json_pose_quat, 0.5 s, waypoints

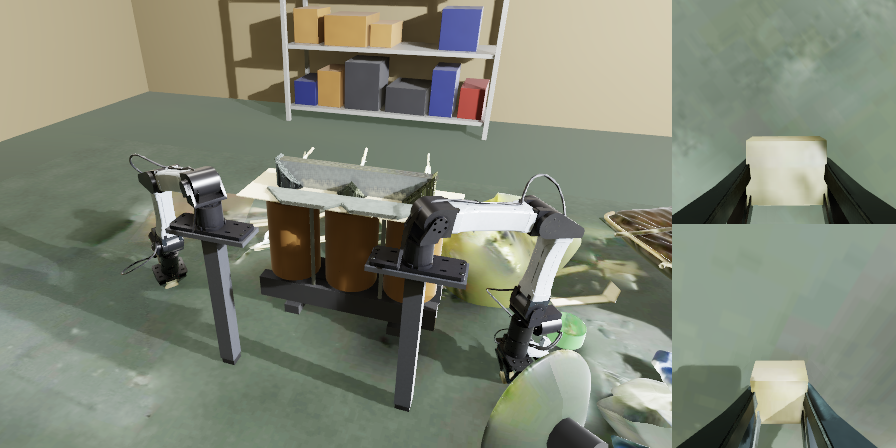R 170 -505 19, 0 2 -100, -92 -40 0, 29. L 244 633 18, 27 36 -89, 81 -59 0, 45. Camera -820 -340 986, 83 28 -49, 32 -95 0
{"right": {"position": [0.170, -0.505, 0.019], "rotation": [0.006, -0.835, 0.550, 0.006], "gripper": 0.029}, "left": {"position": [0.244, 0.633, 0.018], "rotation": [0.103, -0.867, -0.441, -0.208], "gripper": 0.045}}

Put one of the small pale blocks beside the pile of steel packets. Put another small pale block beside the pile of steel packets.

{"right": {"position": [0.173, -0.506, 0.029], "rotation": [0.005, -0.835, 0.550, 0.003], "gripper": 0.024}, "left": {"position": [0.247, 0.637, 0.029], "gripper": 0.041}}
